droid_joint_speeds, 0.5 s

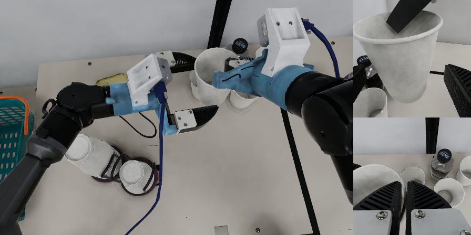R joints 15 83 -93 0 59 14, 401 -179 309, 69 18 -70, 8 -98 -17, 6. L joints -28 108 -90 -84 53 96, 379 -115 266, 16 -96 -24, -99 -17 1, 95. Camera 166 -40 720, 32 -3 -95, -11 -99 -1

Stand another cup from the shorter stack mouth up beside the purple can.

[-0.26, -0.25, 0.50, -0.09, -0.23, 0.14, 1.00, 0.29, -0.17, 0.10, 0.06, 0.11, -0.07, 0.00]
